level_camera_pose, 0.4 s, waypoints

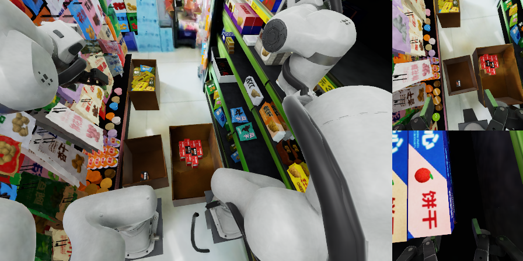R 457 166 599, 78 0 63, 0 -100 1, 57. L -323 371 402, -7 87 48, 99 0 15, 88. Camera 259, 6 83 56, 100 -7 0
R614542400578500563500400501057 L419593351493587548599500515088

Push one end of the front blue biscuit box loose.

R604542398580500560500400500056
